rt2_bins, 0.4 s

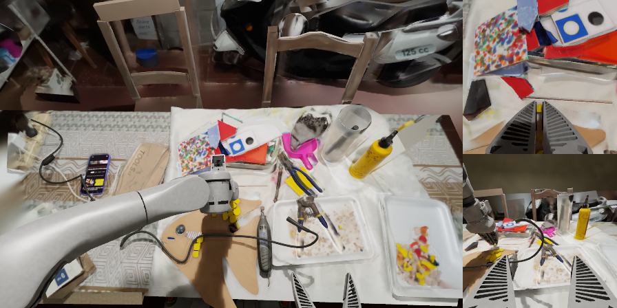R 360 -252 168, 94 1 -35, 0 -100 -3, 119. L 635 1 31, 38 3 -93, 7 -100 0, 11. Camera 330 -66 813, 49 5 -87, 3 -100 -4

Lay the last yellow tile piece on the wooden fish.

0 128 128 128 128 128 128 3 102 141 132 128 128 128 255
